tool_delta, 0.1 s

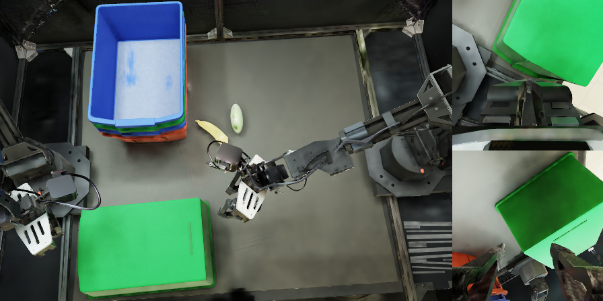R -14 893 171, -63 77 -14, -30 -41 -86, 55. L -378 877 106, 22 97 -11, 55 -22 -81, 0. Camera 1061, -1 95 31, 100 1 0

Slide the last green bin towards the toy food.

R531512527504501474499 L479504526502512524500
